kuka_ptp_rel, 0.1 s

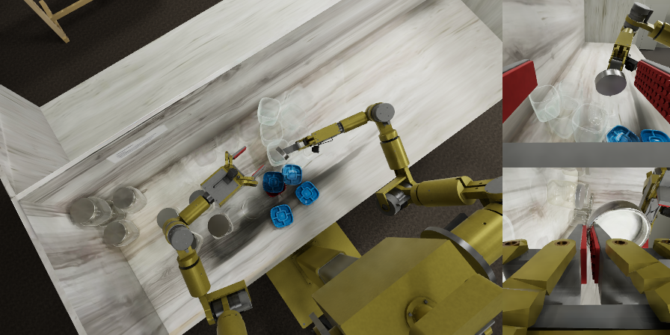R joints -76 106 -84 97 61 -89 13, 499 -84 212, 22 96 -18, -8 20 98, 3. L joints -114 -93 105 -96 -72 73 54, 529 38 307, 16 -97 -16, -99 -16 1, 82. Camera 333 186 1257, 18 -12 -98, -57 -82 0

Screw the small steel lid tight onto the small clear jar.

R: PTP_REL {A1 1.30, A2 1.58, A3 1.62, A4 -6.26, A5 4.87, A6 2.49, A7 -2.86}
R: GRIP(0.0)
L: PTP_REL {A1 -0.11, A2 -0.74, A3 0.64, A4 0.65, A5 0.72, A6 -0.64, A7 -0.01}
L: GRIP(82.7)
